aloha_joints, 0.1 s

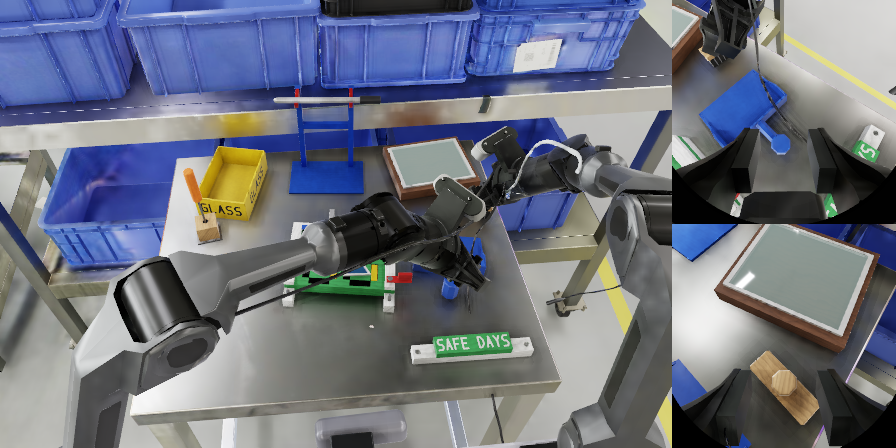R joints -8 106 -69 49 34 -78, 465 -269 54, 55 34 -76, 54 -84 1, 49. L joints -61 117 -98 8 35 -10, 283 -187 109, 37 -55 -75, -83 -56 0, 40. Camera -196 19 736, 67 -4 -75, -7 -100 -2
[-1.072, 2.039, -1.715, 0.134, 0.615, -0.175, 0.47, -0.144, 1.855, -1.207, 0.857, 0.595, -1.354, 0.57]

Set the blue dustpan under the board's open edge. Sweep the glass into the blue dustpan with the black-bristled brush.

[-1.071, 2.070, -1.702, 0.140, 0.604, -0.180, 0.47, -0.144, 1.855, -1.207, 0.857, 0.595, -1.354, 0.59]
